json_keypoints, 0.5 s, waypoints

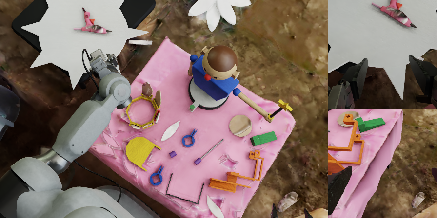R 397 -320 139, 64 41 -65, 52 -85 -2, 100. L 403 507 80, 29 61 -73, 94 -31 12, 54. Camera 158 -1 1275, 20 16 -97, 64 -77 0
{"right": {"points": [319.5, -369.1, 217.1, 365.5, -268.8, 140.5, 427.9, -371.7, 137.9]}, "left": {"points": [368.0, 433.1, 167.7, 438.0, 495.3, 84.0, 368.2, 518.2, 75.3]}}

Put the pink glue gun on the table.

{"right": {"points": [313.6, -411.2, 225.1, 367.1, -319.2, 143.1, 418.9, -427.9, 143.5]}, "left": {"points": [393.4, 474.3, 163.5, 457.9, 537.9, 76.4, 385.2, 549.6, 63.2]}}
